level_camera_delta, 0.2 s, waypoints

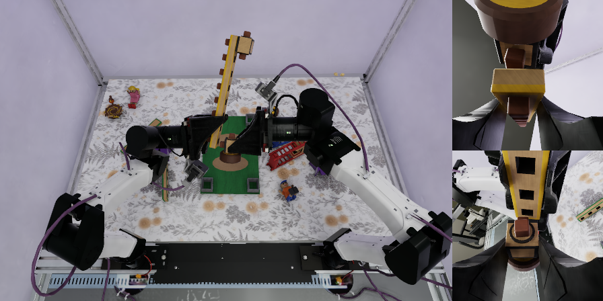R 10 588 364, -100 8 5, 9 68 73, 31. L -17 553 406, 97 -21 -12, 23 68 70, 31. Camera 944, -1 86 51, 100 1 0

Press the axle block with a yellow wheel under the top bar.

R492499506501500501469 L500500500500500500469
